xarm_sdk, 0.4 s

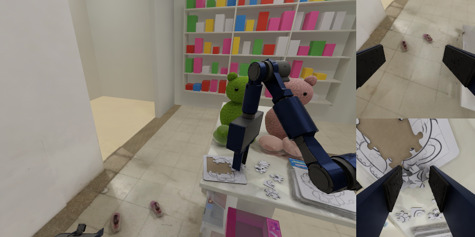R 572 -208 30, 0 0 -100, 75 -67 0, 36. L 579 379 -350, 75 -1 -66, -1 -100 0, 86. Base. Camera 107 2 404, 91 0 -41, 0 -100 0
right.set_servo_cartesian([572.3, -207.8, 30.4, -179.9, -0.1, 48.2])
right.set_gripper_position(356)
left.set_servo_cartesian([578.7, 379.1, -350.2, 179.8, -48.5, -0.2])
left.set_gripper_position(850)
base.move(0.0, 0.0, 0.0)

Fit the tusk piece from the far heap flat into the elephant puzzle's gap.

right.set_servo_cartesian([569.5, -193.9, 29.2, -179.8, 0.0, 46.0])
right.set_gripper_position(319)
left.set_servo_cartesian([578.8, 379.1, -350.2, 180.0, -48.5, -0.4])
base.move(-0.3, 0.0, 0.0)
